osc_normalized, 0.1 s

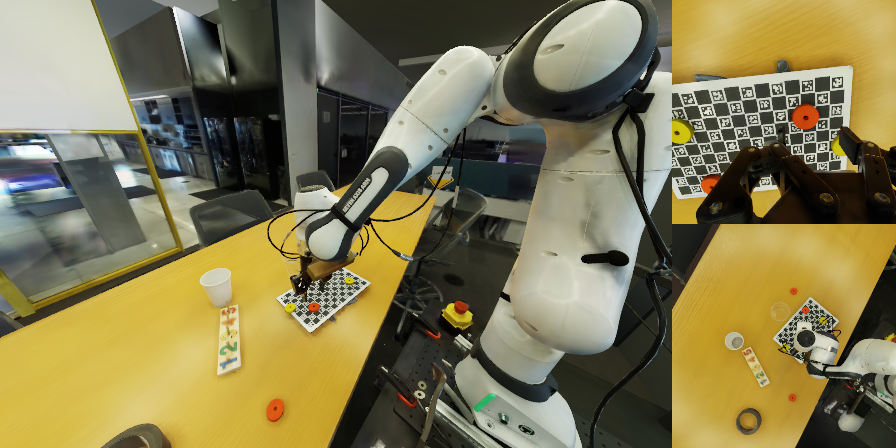R 471 144 81, 0 0 -100, 15 99 0, 57. Camera 108 454 556, 60 -67 -43, -74 -67 3

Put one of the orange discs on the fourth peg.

[0.004, 0.002, -0.047, -0.010, 0.018, 0.000, -0.36]
